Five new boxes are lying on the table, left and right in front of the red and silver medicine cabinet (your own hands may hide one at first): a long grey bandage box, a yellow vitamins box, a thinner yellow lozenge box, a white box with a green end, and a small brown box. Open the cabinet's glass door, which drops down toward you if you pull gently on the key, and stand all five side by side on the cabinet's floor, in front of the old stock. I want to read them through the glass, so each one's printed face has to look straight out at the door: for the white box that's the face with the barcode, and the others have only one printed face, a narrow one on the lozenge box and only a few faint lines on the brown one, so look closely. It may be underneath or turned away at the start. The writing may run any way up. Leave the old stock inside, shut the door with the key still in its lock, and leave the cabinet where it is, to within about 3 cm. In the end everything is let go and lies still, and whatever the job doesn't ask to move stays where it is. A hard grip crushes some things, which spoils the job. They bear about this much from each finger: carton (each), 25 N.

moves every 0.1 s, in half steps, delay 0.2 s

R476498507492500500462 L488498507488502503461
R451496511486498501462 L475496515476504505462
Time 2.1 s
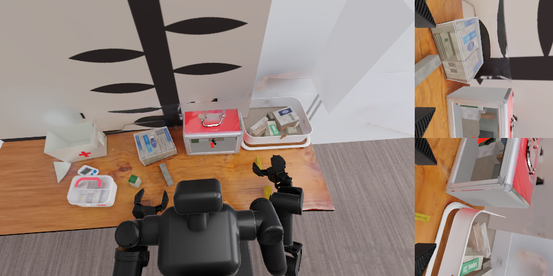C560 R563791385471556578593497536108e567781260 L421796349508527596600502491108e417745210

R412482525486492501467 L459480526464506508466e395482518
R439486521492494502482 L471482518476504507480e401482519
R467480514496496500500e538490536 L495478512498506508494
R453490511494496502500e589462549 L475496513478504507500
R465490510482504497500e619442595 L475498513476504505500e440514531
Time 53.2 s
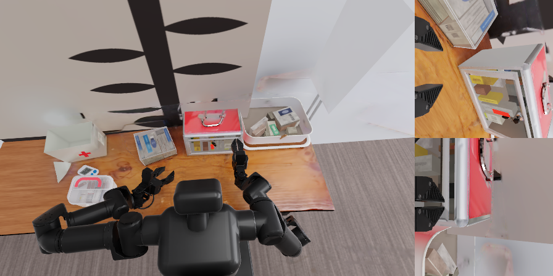C560 R531789412495526596600499506007e580780279 L437799372536557574590500456051e351723279

R497502514
R497504510
R496504506
R496502502
hold
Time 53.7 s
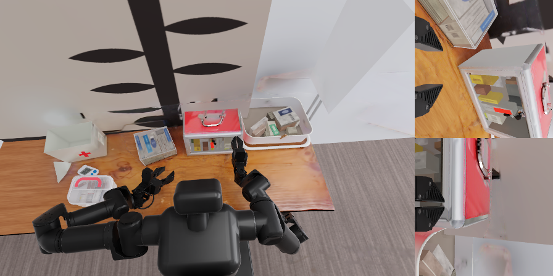C560 R531789416495525597600499505007e579781282 L437799372536557574590500456051e351723279

hold
R499498488500500500538
R499496474500500500538
R500494454500500500529
R503490444500500500512
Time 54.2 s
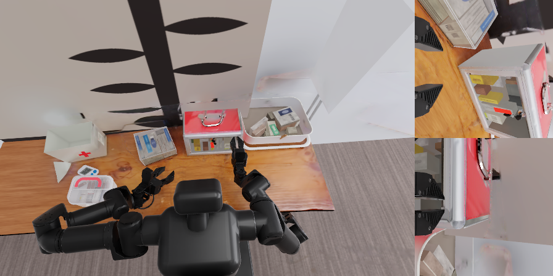C560 R531789415495526597600499506025e579780281 L437799372536557574590500456051e351723279

R503490438
R503490438
R503492448
R502494460e506484458
R503496478e499492474
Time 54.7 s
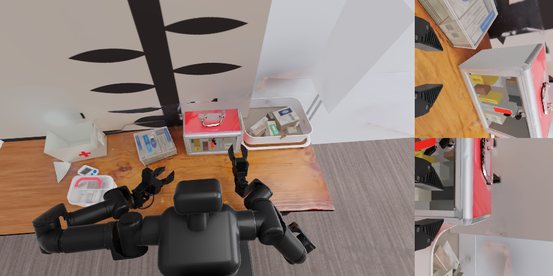C560 R531786403495525597600500506045e583777271 L437799372536557574590500456051e351723279

R500500492
hold
hold
hold
hold
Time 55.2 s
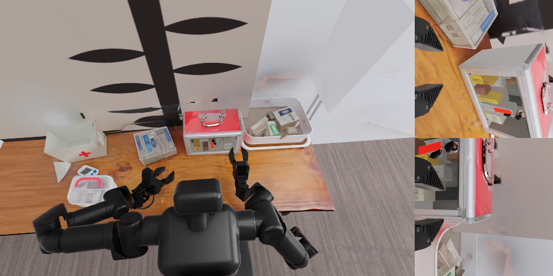C560 R531786398495526596600500506045e584775266 L437799372536557574590500456051e351723279

hold
hold
hold
hold
hold
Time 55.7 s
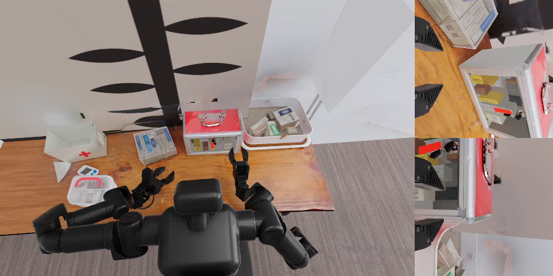C560 R531786398495526597600500506045e584775266 L437799372536557574590500456051e351723279

hold
hold
hold
hold
hold
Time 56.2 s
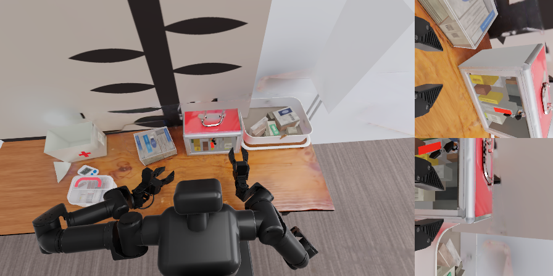C560 R531786398495526597600500506045e584775266 L437799372536557574590500456051e351723279

done
